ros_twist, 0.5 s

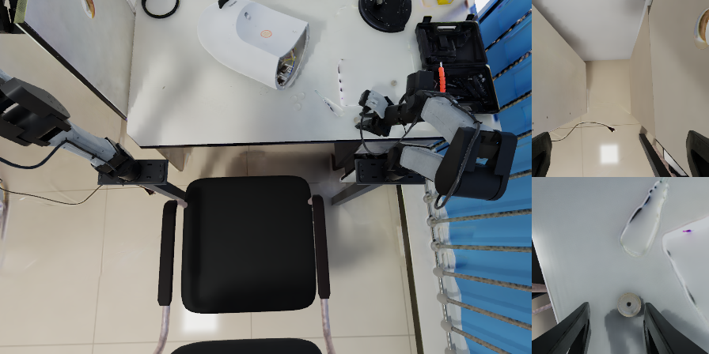R 161 -315 28, 20 59 -78, 93 -36 -4, 42. L 273 561 319, 49 1 -87, 0 -100 -1, 98. Camera -209 -15 879, 22 0 -98, 0 -100 0

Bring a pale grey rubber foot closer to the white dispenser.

right_twist: {linear: {x: 0.002, y: 0.009, z: -0.025}, angular: {x: -0.01, y: 0.00, z: 0.00}}
right_gripper: {position: 0.042}
left_twist: {linear: {x: 0.000, y: 0.000, z: 0.000}, angular: {x: 0.00, y: 0.00, z: 0.00}}
left_gripper: {position: 0.098}
